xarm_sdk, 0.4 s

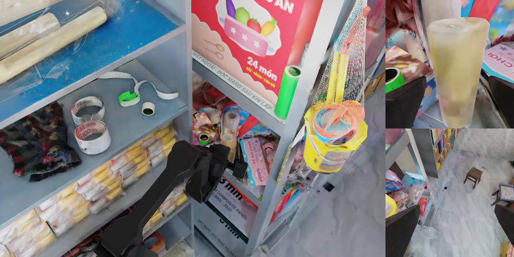R 357 -315 622, 74 -3 -67, -5 -100 -1, 86. L 542 238 108, 95 7 -30, 6 -100 -4, 71. Camera -193 -1 1209, 55 28 -79, 45 -89 0
right.set_servo_cartesian([356.6, -315.0, 622.0, -179.5, -47.6, -3.1])
right.set_gripper_position(850)
left.set_servo_cartesian([541.9, 238.3, 107.7, -171.6, -72.3, -4.4])
left.set_gripper_position(705)

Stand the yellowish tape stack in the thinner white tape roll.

right.set_servo_cartesian([356.6, -315.2, 622.1, -179.6, -47.6, -3.0])
left.set_servo_cartesian([558.8, 238.6, 101.4, -180.3, -73.8, 3.4])
left.set_gripper_position(615)
